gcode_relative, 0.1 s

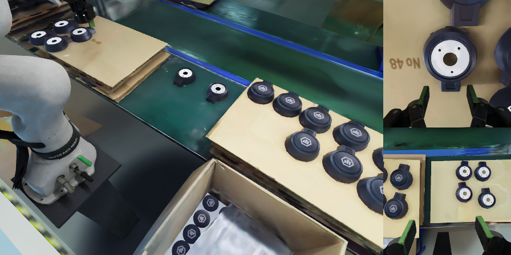R 350 -523 391, 49 -1 -87, 2 -100 2, 91. L 463 910 136, -2 -2 -100, 0 100 -2, 63. Camera -44 -21 626, 49 32 -81, 57 -82 2

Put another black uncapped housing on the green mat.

T2 G91 G1 X-0.2 Y0.0 Z-4.0 A0.0 B0.0 C0.0 S63.7
